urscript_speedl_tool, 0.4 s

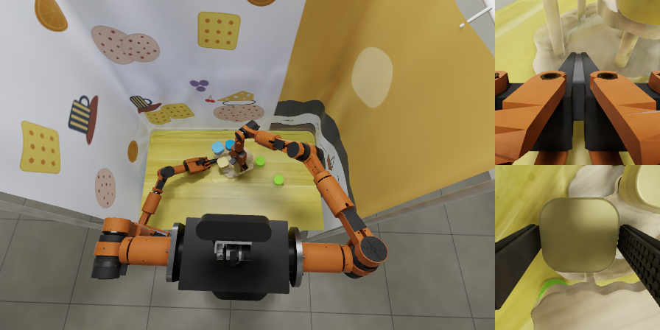R -42 1286 483, -5 100 -5, -65 0 76, 66. L -172 1350 538, 75 52 42, 48 1 -88, 0. Camera 1377, 1 93 35, 100 -1 0

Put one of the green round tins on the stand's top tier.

speedl(in_tool([0.001, -0.001, -0.024, 0.00, 0.00, 0.00]), a=5) # right
rq_move(0) # right
speedl(in_tool([0.000, 0.000, 0.000, 0.00, 0.00, 0.00]), a=5) # left
rq_move(255) # left
